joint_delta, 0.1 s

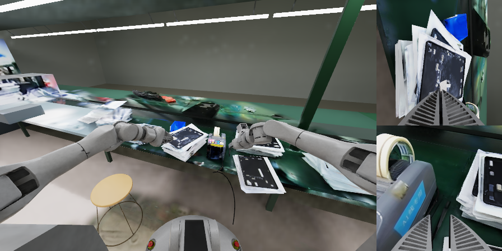R joints -34 -47 -57 -79 85 -39 -28, 502 -263 77, 69 6 -72, 7 -100 -1, 29. L joints 46 52 46 -93 -151 4 34, 471 133 161, 69 -46 -56, 47 -31 83, 1. Base. Camera -244 25 614, 89 0 -45, 0 -100 -1

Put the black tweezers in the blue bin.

R502507496513493503508501 L500500500500500500500499 B500500500
